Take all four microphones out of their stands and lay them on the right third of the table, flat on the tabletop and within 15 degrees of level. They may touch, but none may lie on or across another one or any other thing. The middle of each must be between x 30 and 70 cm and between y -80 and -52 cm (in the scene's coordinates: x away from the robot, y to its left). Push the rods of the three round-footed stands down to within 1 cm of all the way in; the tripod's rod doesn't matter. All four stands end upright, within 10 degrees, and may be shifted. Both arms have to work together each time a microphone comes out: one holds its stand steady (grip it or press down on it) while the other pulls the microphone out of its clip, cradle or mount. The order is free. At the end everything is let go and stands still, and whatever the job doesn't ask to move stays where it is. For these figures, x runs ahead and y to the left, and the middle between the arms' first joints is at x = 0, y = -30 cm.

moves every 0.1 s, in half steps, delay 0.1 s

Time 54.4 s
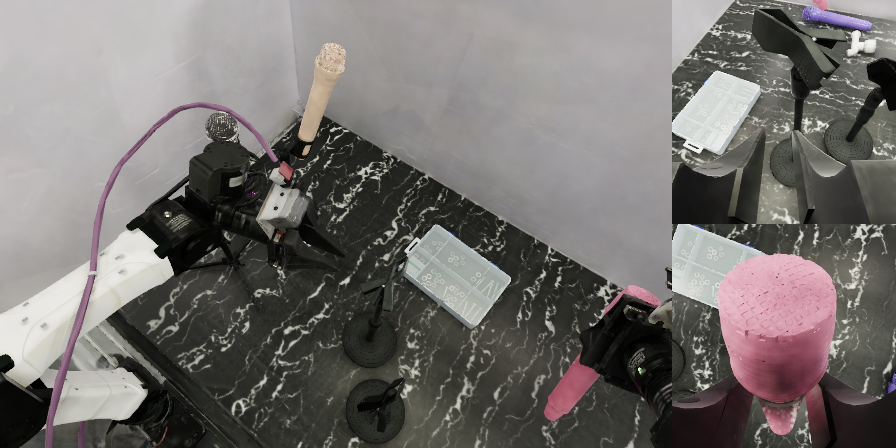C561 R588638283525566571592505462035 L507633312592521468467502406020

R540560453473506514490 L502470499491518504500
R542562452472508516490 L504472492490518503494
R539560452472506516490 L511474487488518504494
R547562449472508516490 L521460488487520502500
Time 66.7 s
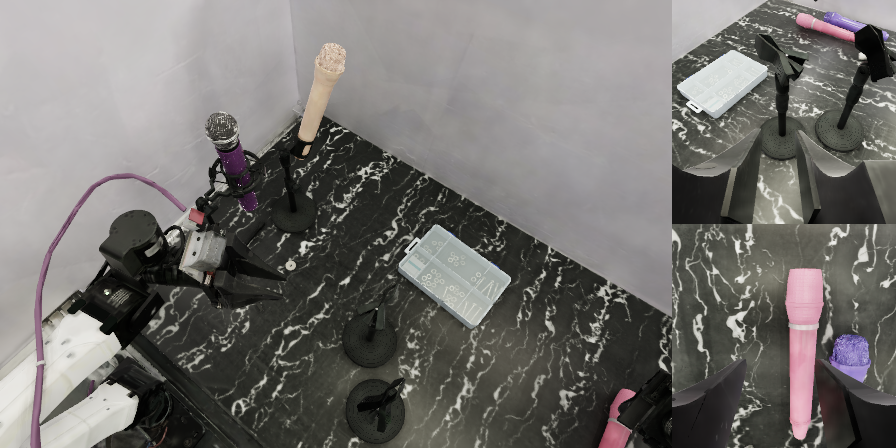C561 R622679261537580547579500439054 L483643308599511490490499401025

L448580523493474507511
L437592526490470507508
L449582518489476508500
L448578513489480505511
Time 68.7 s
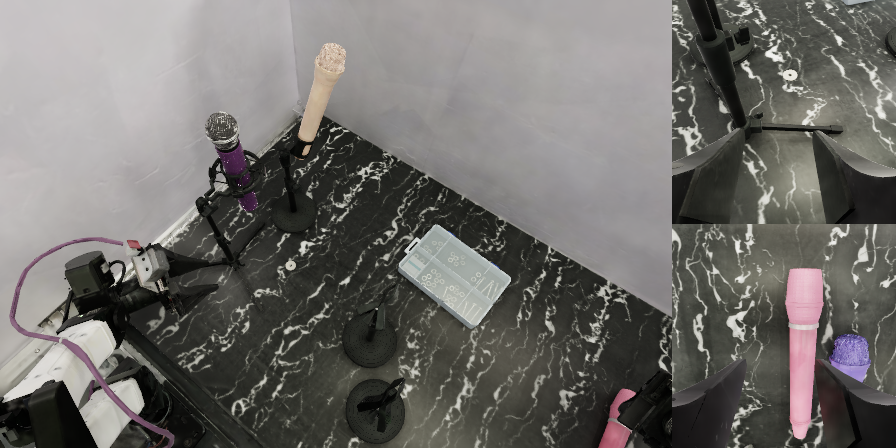C561 R621679261537580547579500439054 L442683332587520546547498412052

L492518526499494498500
L492520526499494498500
L494524522494494499500
L496520515493494497500
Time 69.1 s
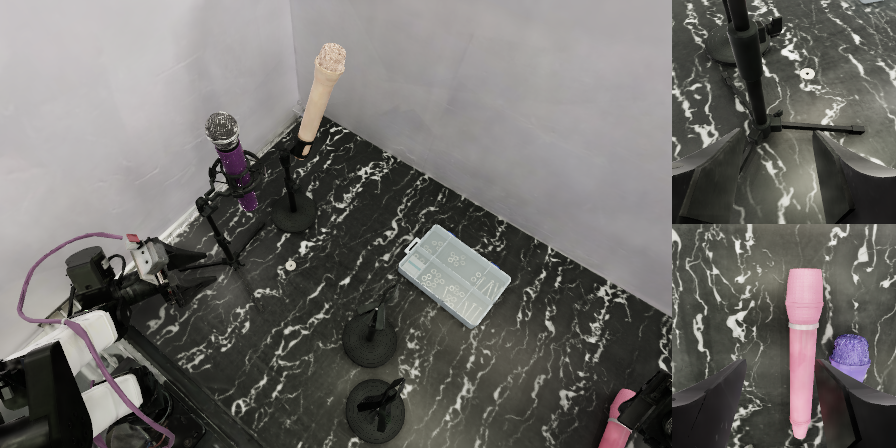C561 R621679261537580547579500439054 L439684337585519549549500413052

L499518513493494497500
L503518510493496497500
L504522509493496497500
L506524508493496497500
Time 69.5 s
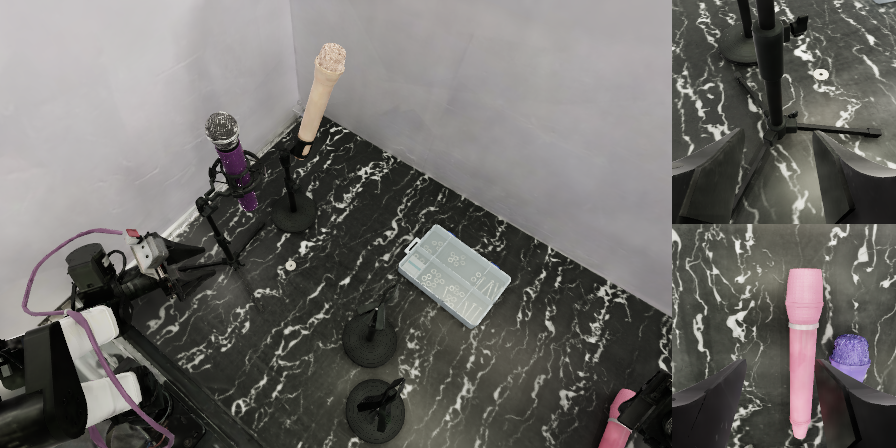C561 R621679261537580547579500439054 L438685340584519551552501414052

L505522506493498497500
L504520499490498497500
L505518494490498497500
L504516492490500497500
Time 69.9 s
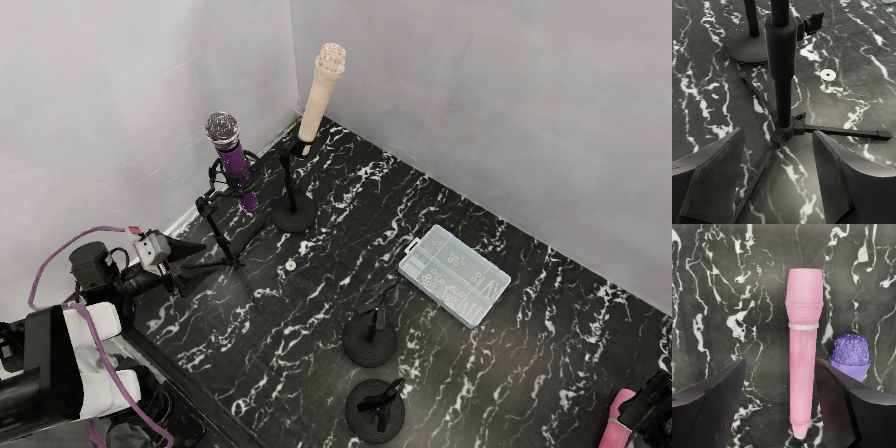C561 R621679261537580547579500439054 L438686342584519552552501415052

L506516491490500497500
L506516491490500497500
L506516491490500497500
L506514491493500497500
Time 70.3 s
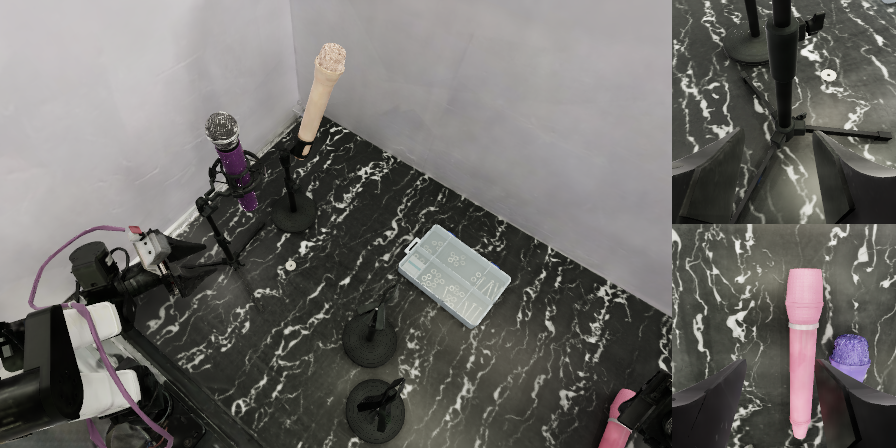C561 R621679261537580547579500439054 L438686342583519552553501415052

L503510493
L502506496
hold
hold
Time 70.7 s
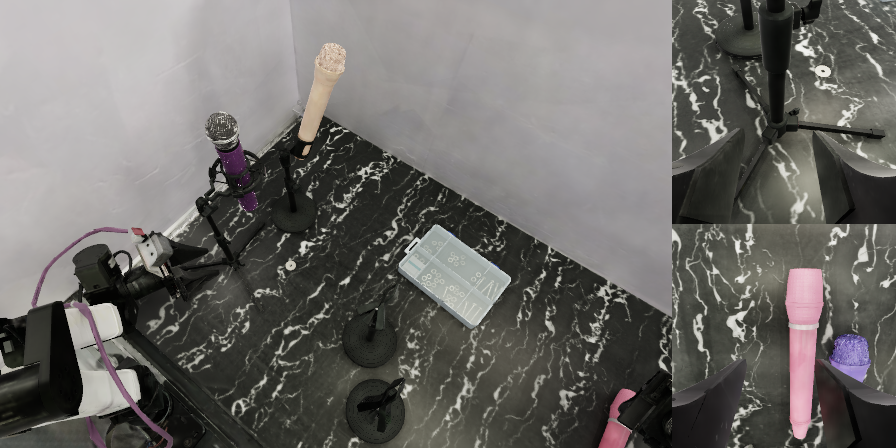C561 R621679261537580547579500439054 L439688341584520551553497415052

hold
hold
hold
hold
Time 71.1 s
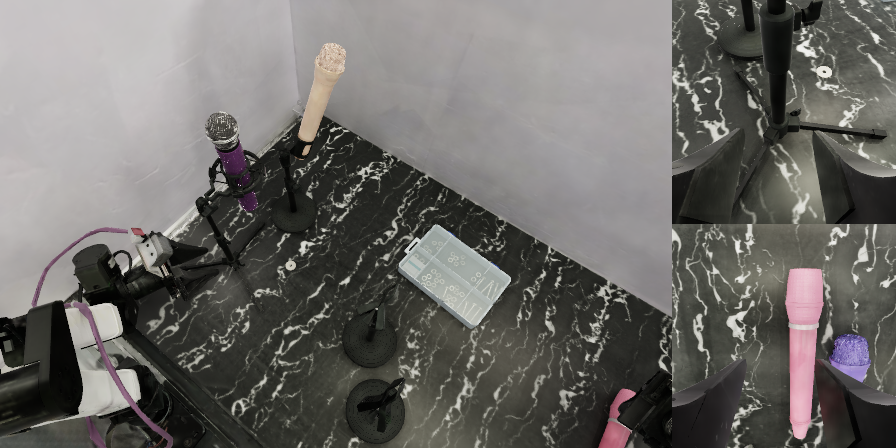C561 R621679261537580547579500439054 L439688342583519552553498415052

hold
L513502508
L525506517
R488494504503500498500 L538508529
R476486508505500496500 L543504538
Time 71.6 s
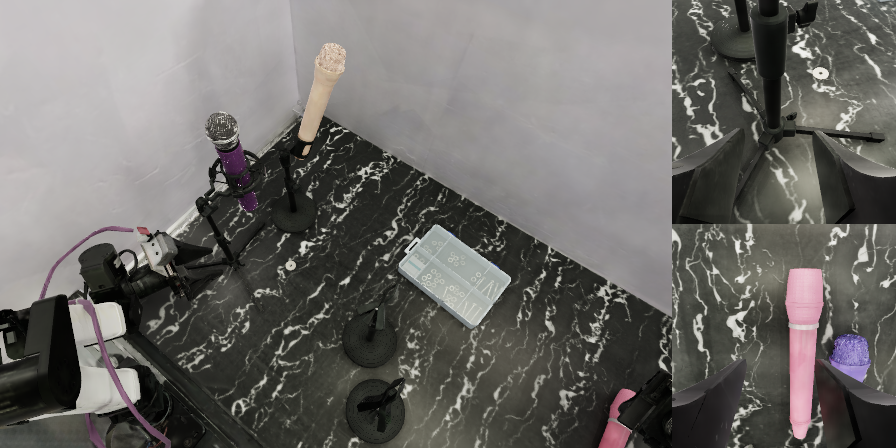C561 R621679261537580547579500439054 L442689342585520549551496414052

R455476513510498493500 L535496541506494501500
R436464517516498491500 L529488543508492501500
R424446521522500486500 L514484539508490501500
R424430528529502482500 L507482537510492500500
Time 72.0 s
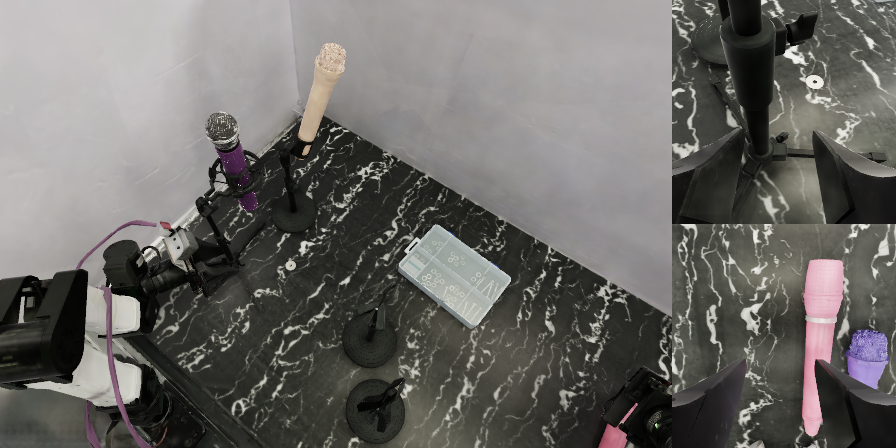C561 R614680262535580549581500441054 L449692344585521548550493414052

R446436524527504483500 L499480533510492500500
R446444524525504484500 L497482530510494500460
R445450523524504485500 L496480525511496502460
R450464516521506488500 L496480522510498503460
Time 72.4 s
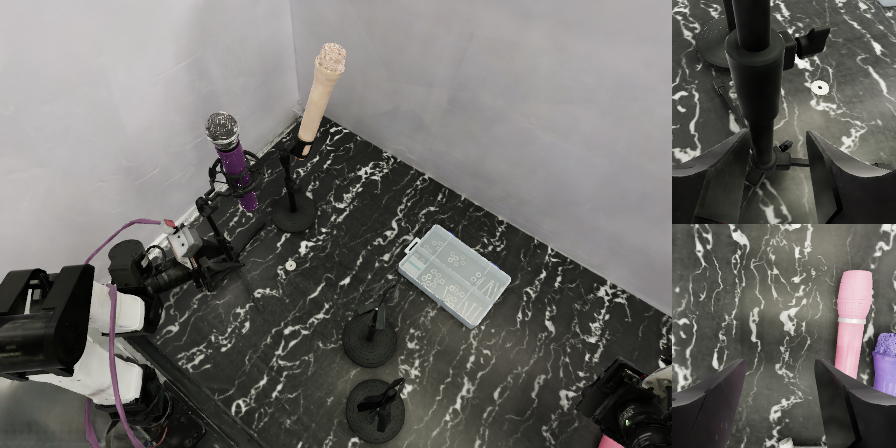C561 R604672267539572557583501444054 L450693346584521550552493415042

R441456518522504486500 L498484518508500501486
R439448522527504486500 L498484518508500501488
R450454516525506487500 L498488514504500499489
R445450520525506487500 L499488513506500501489
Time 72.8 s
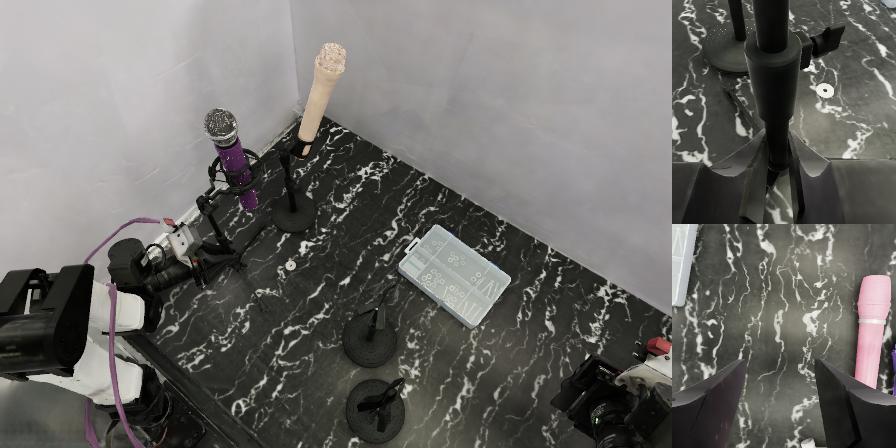C561 R595668269541566563583500445054 L450692347584521551553496415013

R444448521527506486500 L498488511
R452458515523506488500 L499490508
R443458517523506488500 L500478503506502501490
R444452518525506487500 L498466501506502501490
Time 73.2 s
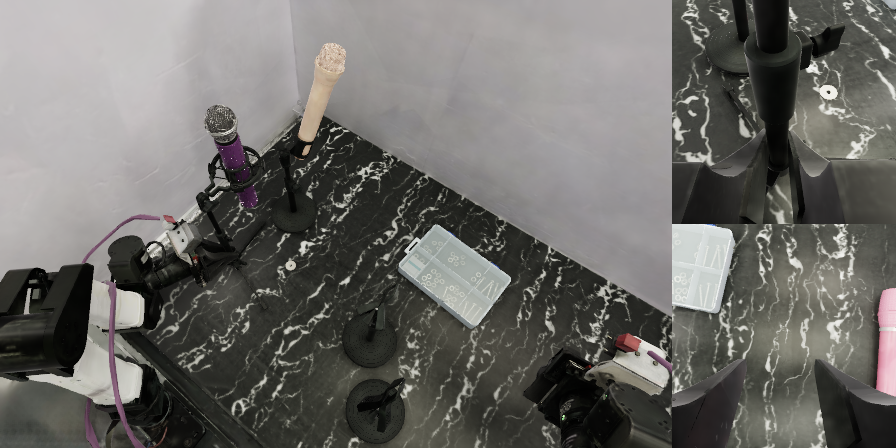C561 R584662273543558569584500447054 L449692348583521551553495415013

R453458514523508488500 L500462500506502501490
R447456516526506488506 L493458487507510500490
R446454514526508488506 L488462477506518501490
R455458513525508490505 L489470471503520500490
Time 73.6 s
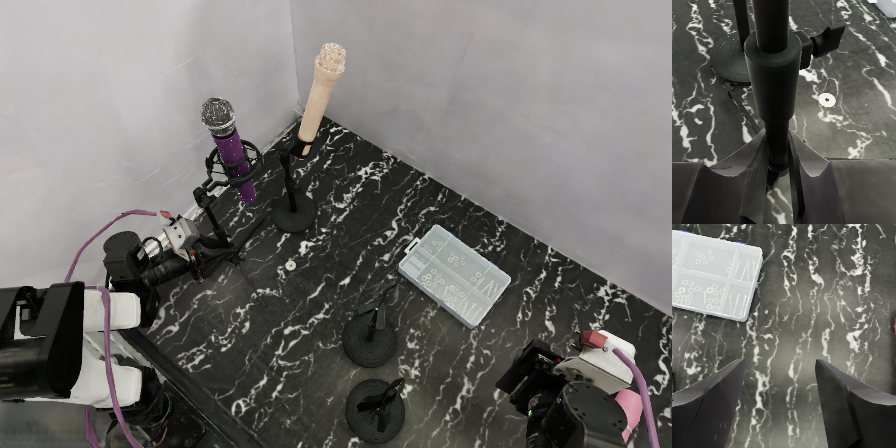C561 R574656278545549575586500448057 L449687348584521551552496415013

R449454515526508488500 L495474459504528499490
R446452514526508488500 L507482448503536498490
R455460510525508490500 L512490449503536498490
R449456512526508488505 L533490447503542498490
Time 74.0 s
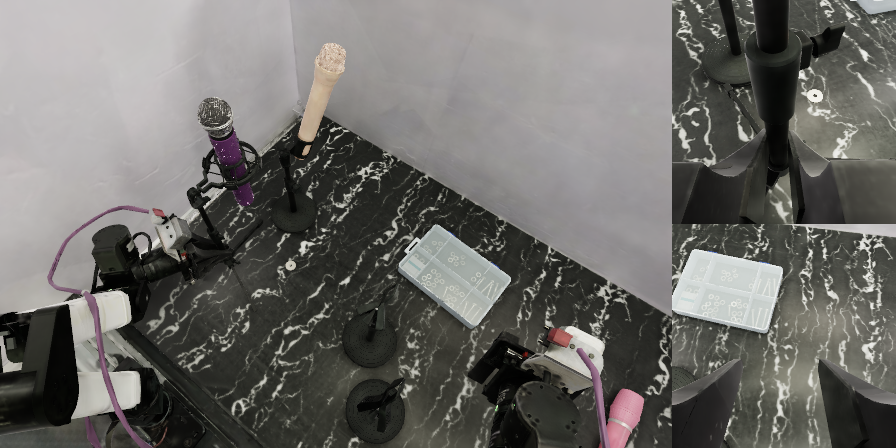C561 R565652281546541579586500449060 L448684345587522545547496412013

R448454513527508490505 L553490444504548495490
R458460511526510491500 L556490447504546495490
R458460511526508491500 L575488446504548492490
R461462511524508492500 L582492450501544492490
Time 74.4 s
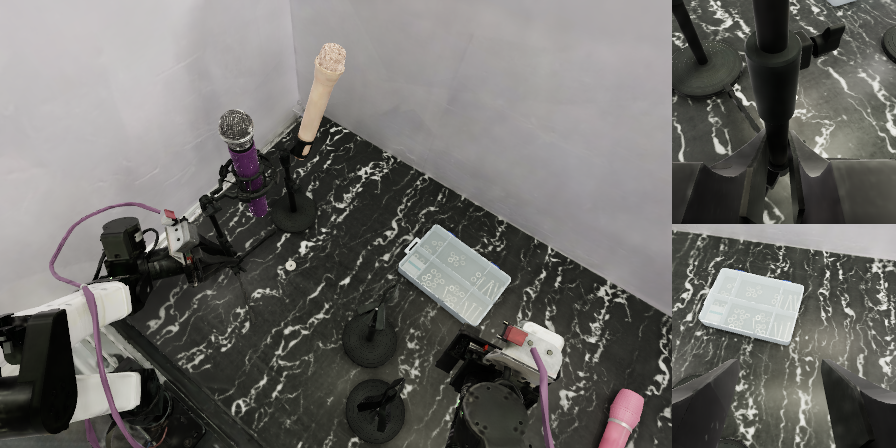C561 R553646285546530583588499452064 L454684340593523530531497405013

R458462511524508492500 L594492452501544492490
R473474507520508493500 L571488466501534492490
R468476511519508492505 L567484476504528492490
R469478515519508492505 L568482485507524493490
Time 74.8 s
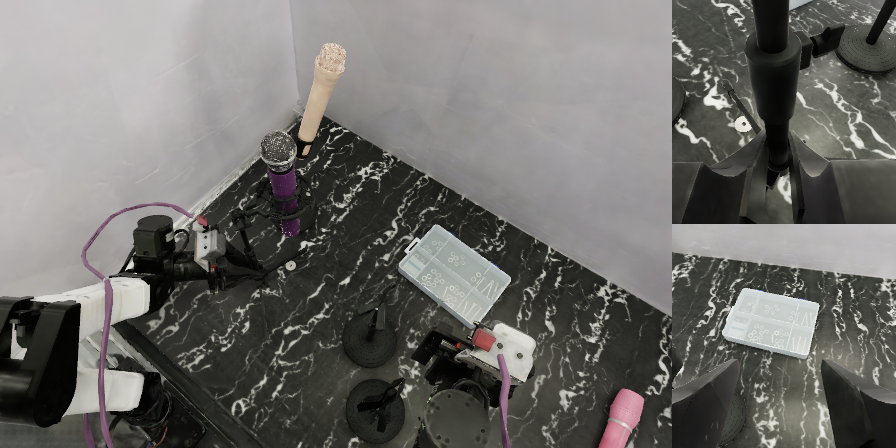C561 R545640288547521586588501452065 L468685333597523511512495401013

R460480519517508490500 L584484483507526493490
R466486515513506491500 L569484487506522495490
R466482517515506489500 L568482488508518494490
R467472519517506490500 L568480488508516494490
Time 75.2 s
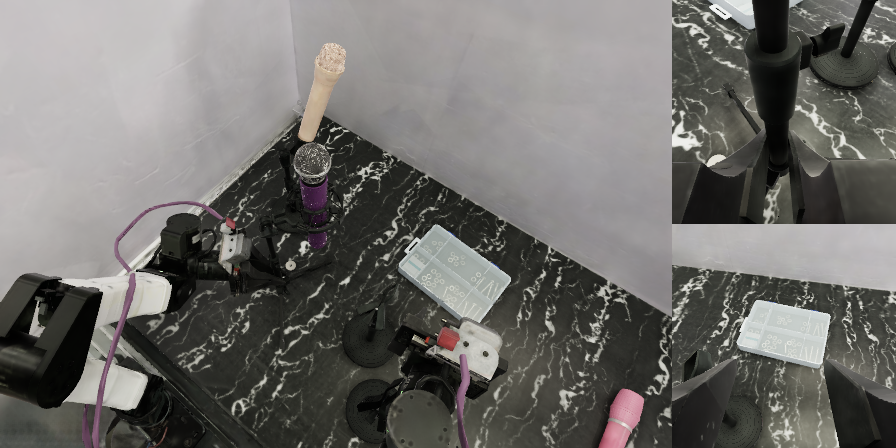C561 R538638290547514587588500452069 L480685329598522498499494400013

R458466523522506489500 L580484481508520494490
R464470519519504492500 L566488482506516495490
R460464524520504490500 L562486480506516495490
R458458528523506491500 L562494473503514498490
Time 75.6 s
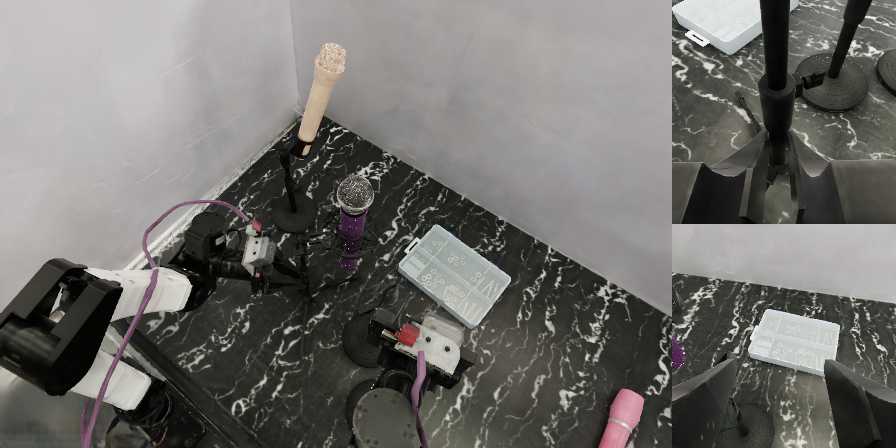C561 R531638294547508588588498453069 L491683326597520489489498401006

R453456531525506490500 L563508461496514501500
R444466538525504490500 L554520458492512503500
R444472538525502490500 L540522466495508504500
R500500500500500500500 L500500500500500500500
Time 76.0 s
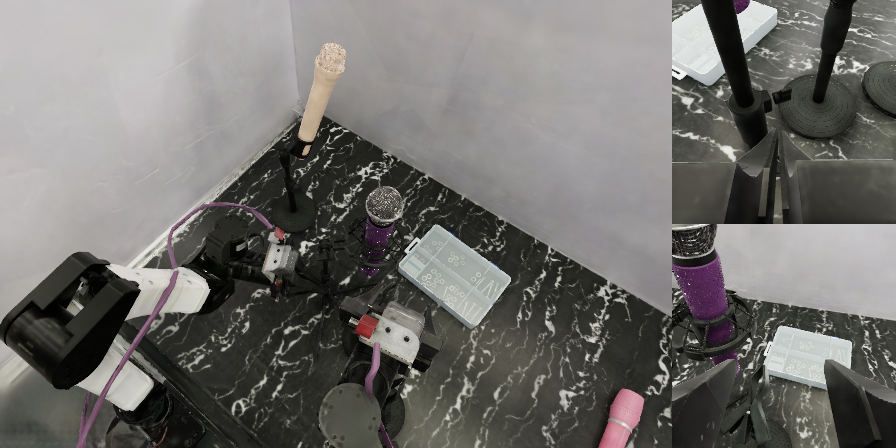C561 R522635299547499588588497453069 L502682319596519479479500402000

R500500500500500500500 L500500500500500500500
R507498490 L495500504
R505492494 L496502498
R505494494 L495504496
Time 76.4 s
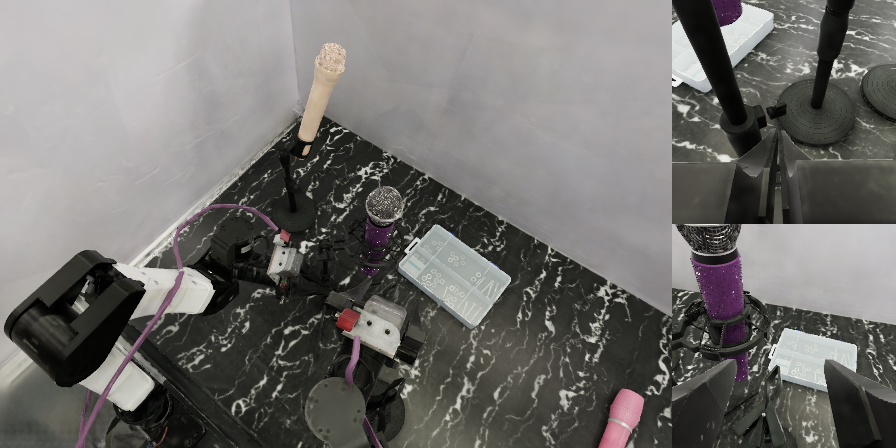C561 R520636301546498589589495454069 L503681319596518478478500402000

R504494495 L493504497
R504494495 L493504497
R500492503506500501500 L483508500
R494490509509502499500 L474510499
R488488521513502498500 L459518505495498504500
R481488531518504494500 L445526505495498504500
R474490543520504490500 L440534506494498505518
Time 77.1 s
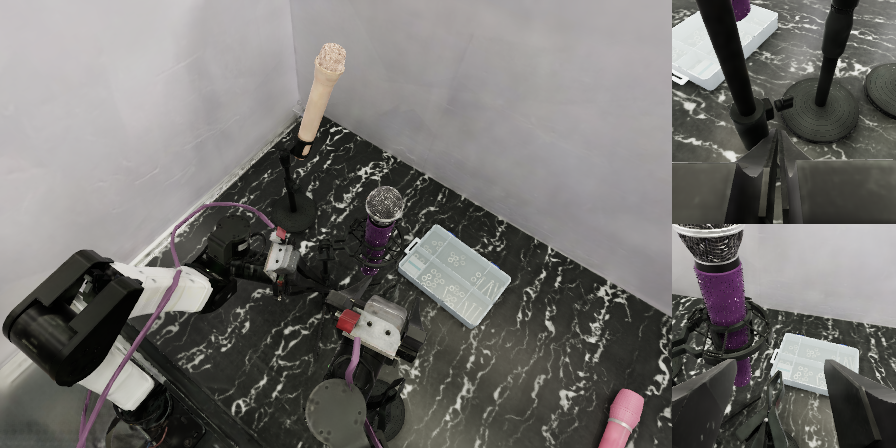C561 R520634301546496588588497453069 L502681320596518479479501402000

R471486546522506489500 L442542505492500506518
R474480536521504492500 L456538497492502506517
R481472528523506494500 L467538492489504505536
R487472519521506495500 L476538490489504505535
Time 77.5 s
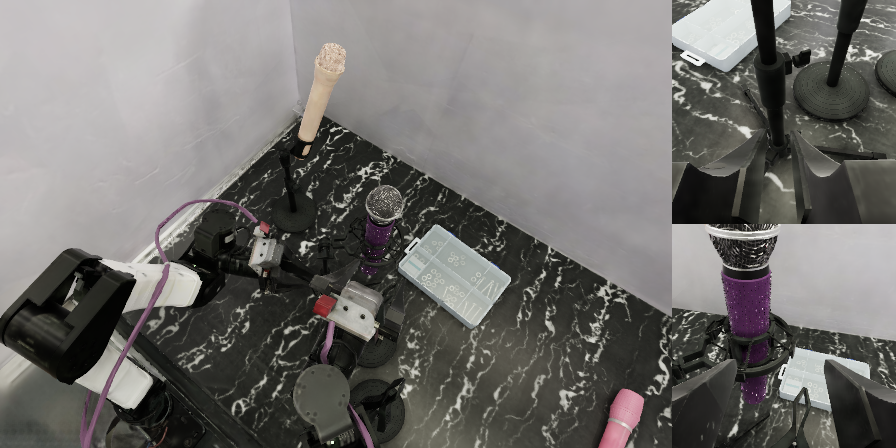C561 R516636309547487587588496452069 L495683325597518483482502402022

R487474519518504494500 L480538492487504507525
R486484518514504495500 L481538494487504507500
R489490513509502496500 L483530493489504505500
R489492513509502496500 L486524495490504503500
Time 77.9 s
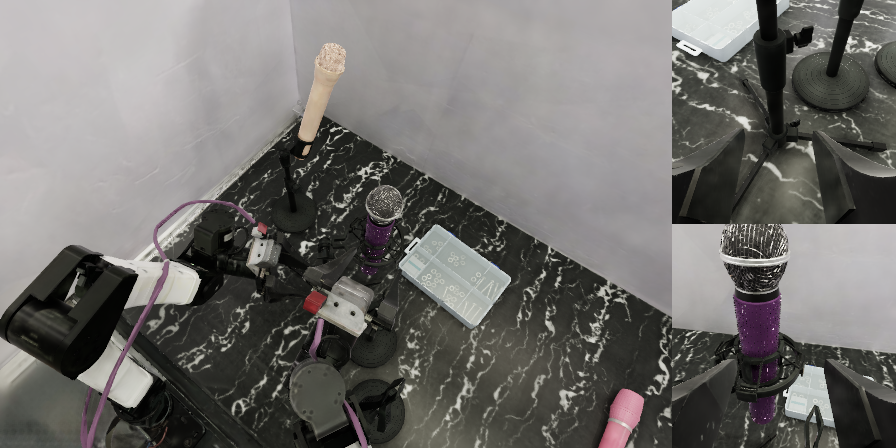C561 R515633312549480585586498450069 L493685325596520483482500402052

R488494514508502497500 L489520495491504501500
R486494518509502496500 L492520496491504501500
R486498515506502495500 L492518496492502503500
R489502508 L492514496494502502500
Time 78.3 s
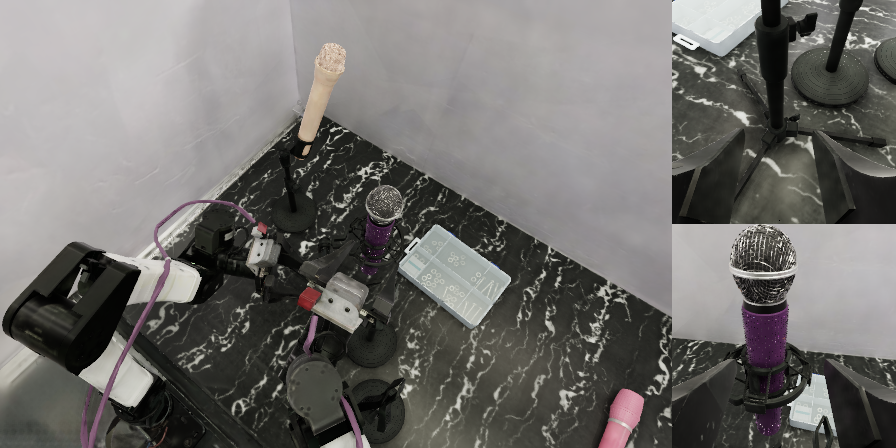C561 R514631314549476584586499449069 L492687326596520482482499402052

R492502503 L492514496494502502500
R494500502 L493514493494502502500
R495502504 L494514495494502502500
R495502504 L494512495494502502500
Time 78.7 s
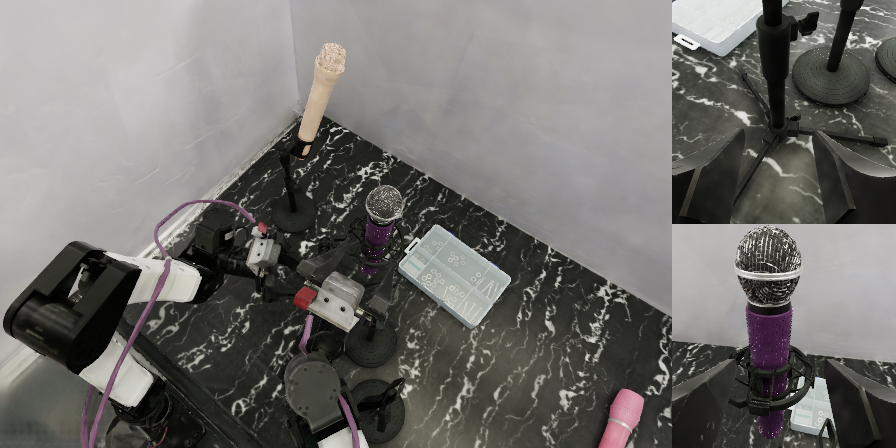C561 R513631315549475583586499449069 L492687326596520482482499402052

R495504504 L494512495494502502500
R497506502 L496506495
R498504501 L499502496
hold
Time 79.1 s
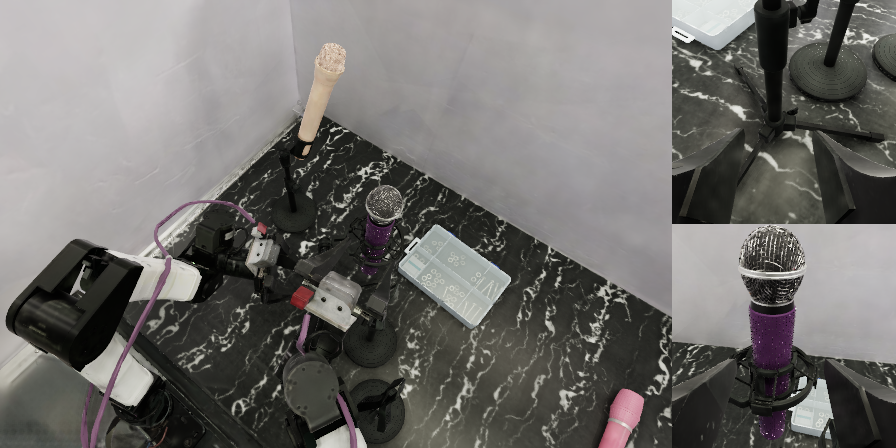C561 R513631315549474583586498449069 L492689326596520481481497402052

hold
hold
R506494518 L517500500
R513488538498500501500 L533502501
R522484558496498501500 L552504500502500499500
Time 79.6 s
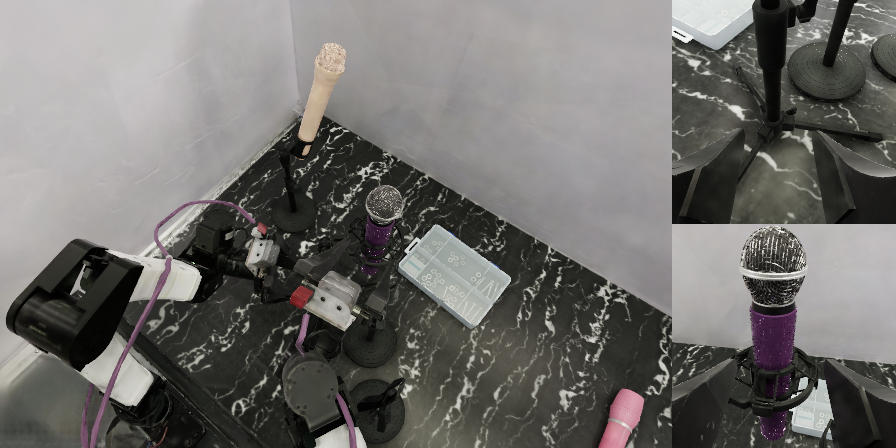C561 R513631315549474583586498449069 L492689325596520481481496402052

R530490572492498499500 L566502502
R538504573489496498500 L565498505505496496500
R535516569489496498500 L559492509506492495500
R522526554489494498500 L544490513506490495500
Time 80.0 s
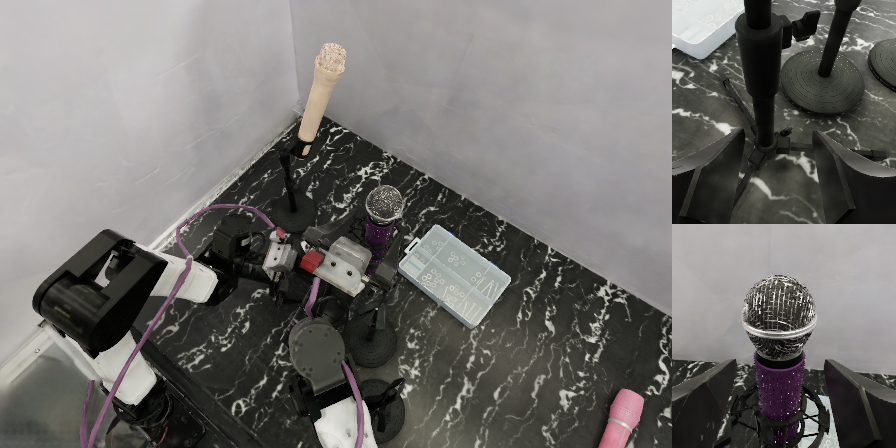C561 R517625324552473581585501447069 L500691323595520476477494403052

R511526539490492497500 L532488514506490498500
R503520525493492497460 L523488515506490498460
R503512518494492499460 L516488515506492498460
R504506512497494500460 L514492512504492499460
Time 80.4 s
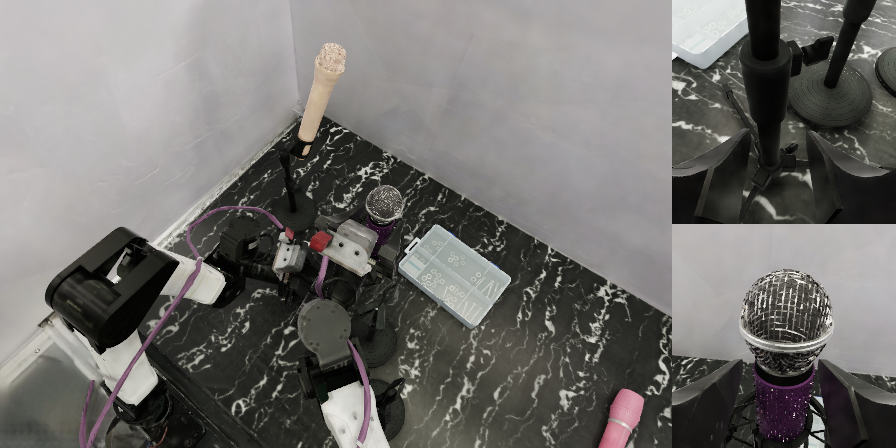C561 R518628329551475582585498447050 L503691323595520478478496402028

R504506512498494501461 L510492507502494499486
R503506510498494501461 L511494505502496499489
R503506510498494501461 L510494503502496499489
R501506509 L508494504502496499489
